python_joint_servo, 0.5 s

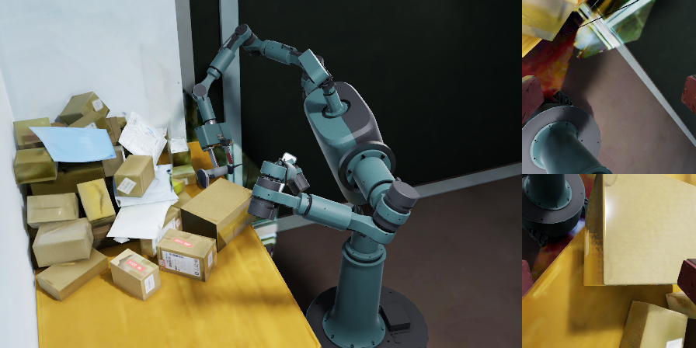R joints 20 34 146 90 -41 52 -136, 515 -307 186, -19 61 -77, 68 64 34, 86. L joints -46 99 27 -116 -51 20 -124, 355 -111 198, -5 -68 -73, -55 -60 59, 86. Base. Head 0 40. Camera 718 1466 1350, -16 -81 -56, -98 19 0
right.servo_j([0.354, 0.593, 2.541, 1.573, -0.722, 0.908, -2.380])
right.gripper.move(0.086)
left.servo_j([-0.794, 1.733, 0.465, -2.025, -0.885, 0.350, -2.162])
left.gripper.move(0.086)
base.move(0.000, 0.000, 0.000)
head.move(0.001, 0.697)

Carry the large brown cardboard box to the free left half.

base.move(0.022, 0.012, -0.009)
head.move(0.000, 0.698)
